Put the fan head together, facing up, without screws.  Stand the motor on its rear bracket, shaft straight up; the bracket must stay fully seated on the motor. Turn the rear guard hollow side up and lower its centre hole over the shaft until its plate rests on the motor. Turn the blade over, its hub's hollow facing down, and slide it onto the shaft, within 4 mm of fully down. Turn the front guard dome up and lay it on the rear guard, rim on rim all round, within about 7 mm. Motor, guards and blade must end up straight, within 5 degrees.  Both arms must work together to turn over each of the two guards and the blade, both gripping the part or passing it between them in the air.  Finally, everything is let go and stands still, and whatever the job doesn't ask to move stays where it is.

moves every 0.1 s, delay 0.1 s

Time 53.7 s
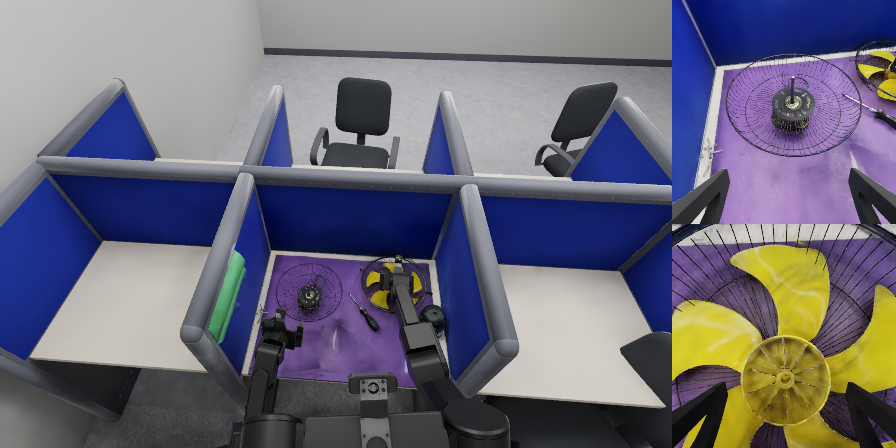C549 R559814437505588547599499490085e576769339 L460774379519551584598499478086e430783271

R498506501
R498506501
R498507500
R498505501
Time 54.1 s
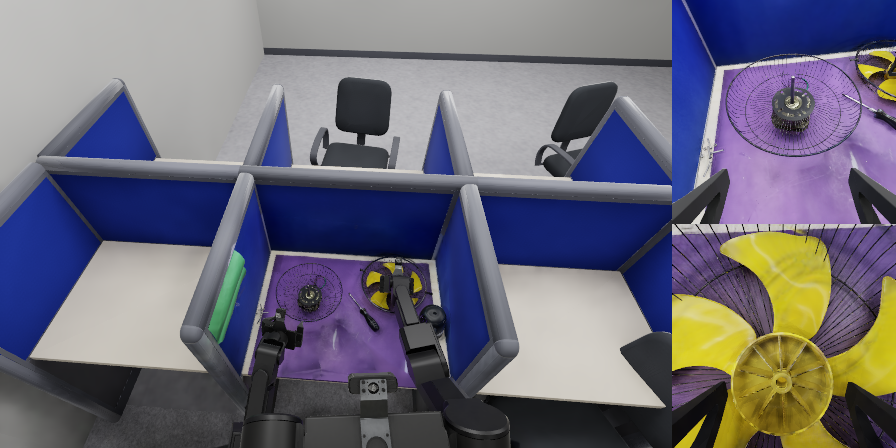C549 R559817437506588547599499490085e576769339 L460774379519551584598499478086e430783271

R498502501500500501460
R498499502500500501460e504497503
R498497503501500501460e504497503
R498497502501498500460
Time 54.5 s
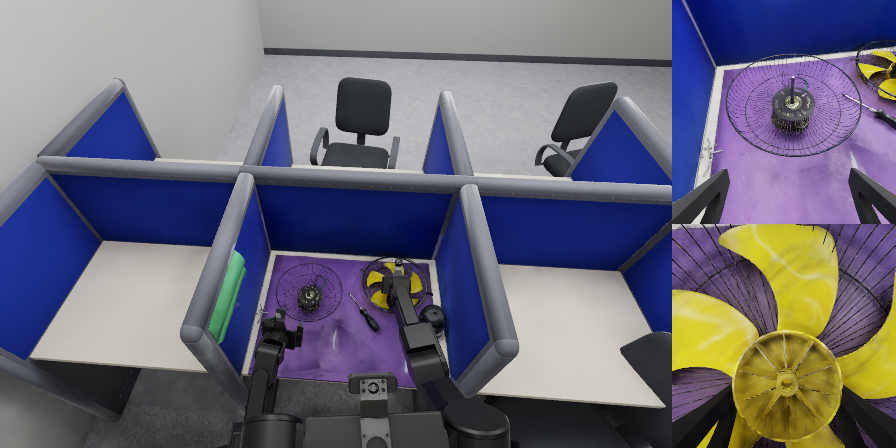C549 R558819436505589546599501489068e576769339 L460774379519551584598499478086e430783271

R501497502500500500460
R502497502500500500460
R501497503
R502497503
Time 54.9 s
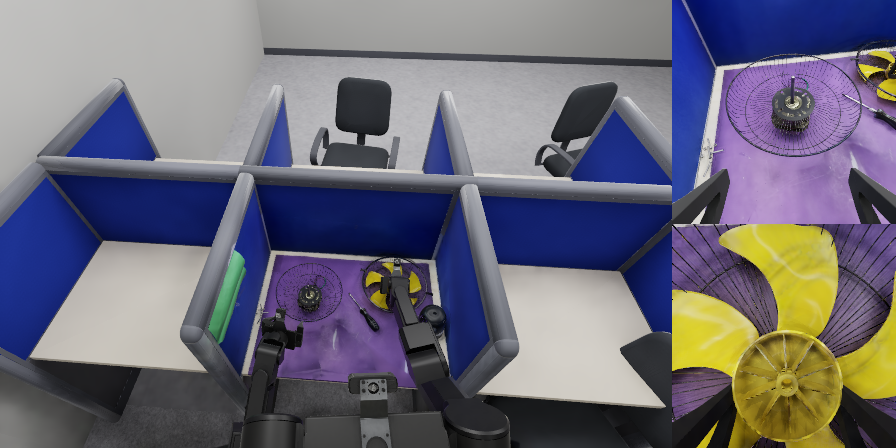C549 R558819436504589546600501490067e576768339 L460774379519551584598499478086e430783271

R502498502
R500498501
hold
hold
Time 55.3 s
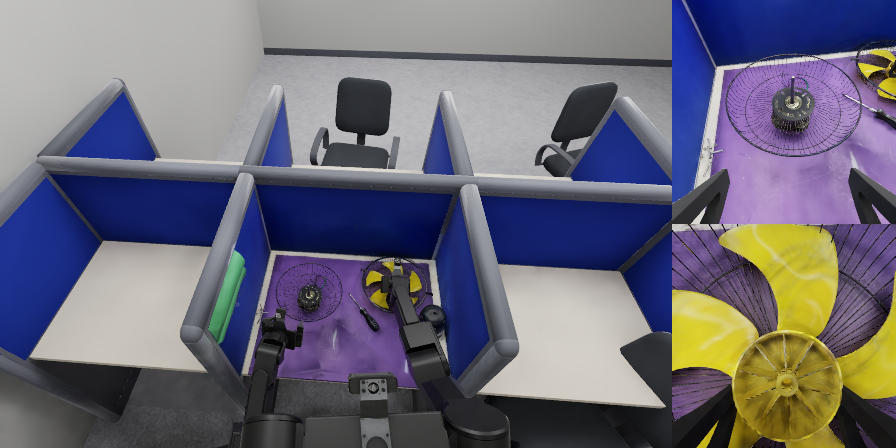C549 R558818437504588546600500490067e576768340 L460774379519551584598499478086e430783271

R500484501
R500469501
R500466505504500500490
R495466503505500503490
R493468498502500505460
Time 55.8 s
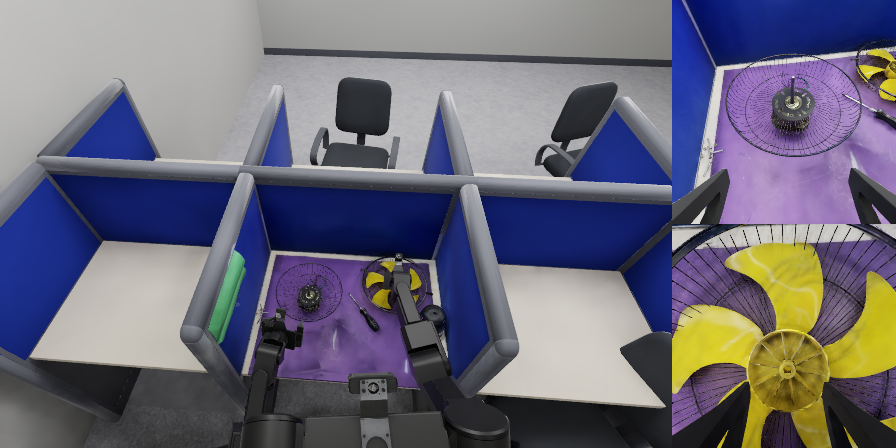C549 R558810437503589545599502490041e577768340 L460774379519551584598499478086e430783272

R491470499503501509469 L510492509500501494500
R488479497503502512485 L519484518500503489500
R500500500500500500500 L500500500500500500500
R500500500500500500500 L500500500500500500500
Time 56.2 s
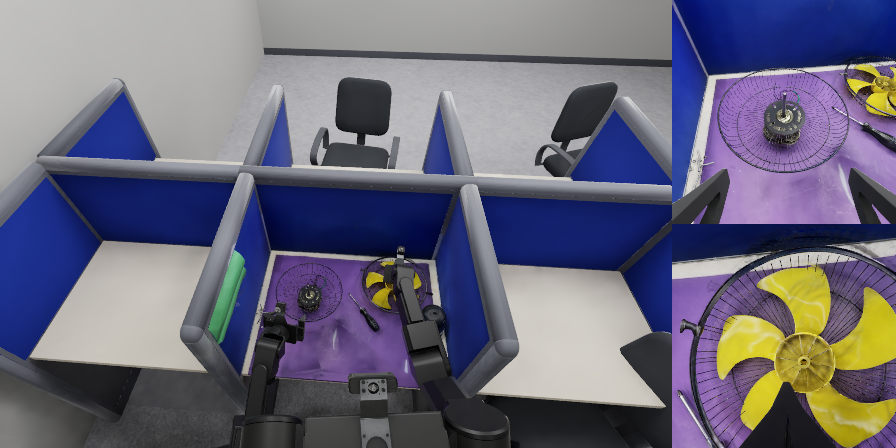C549 R555799437494588548599512489000e577768340 L462768383523547585597495476086e431784276

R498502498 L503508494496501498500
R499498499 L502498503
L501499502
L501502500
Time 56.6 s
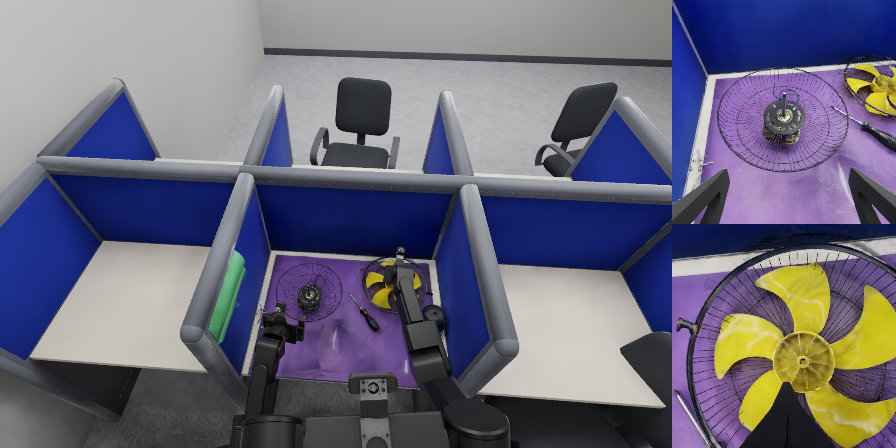C549 R555800437495588547599511490000e577768340 L463769382524548584597494476086e431784276

L501502500
R501504501501498498540 L501502500
R503508502502496495540 L501502500
R506514501501496493540 L501502500
R508518500500496493540 L501502500
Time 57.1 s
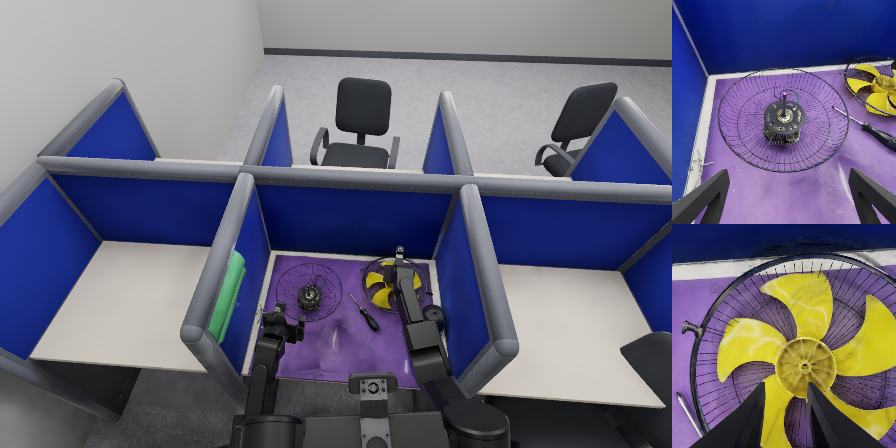C549 R555800438495587550599510493037e578768340 L463769382524548584597494476086e431784276

R509521499499497493540
R508521498498498495527
R506519497498499496511
R506517497499499496500
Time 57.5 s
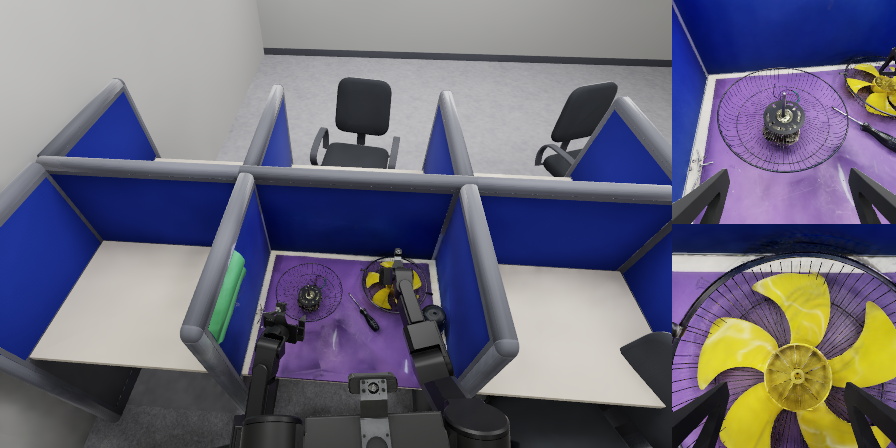C549 R556805439498586551600504497084e579768340 L463769382524548584597494476086e431784276

R505514498499499497500
R506514498498499497500
R506515498498499497500
R506514498499500497500
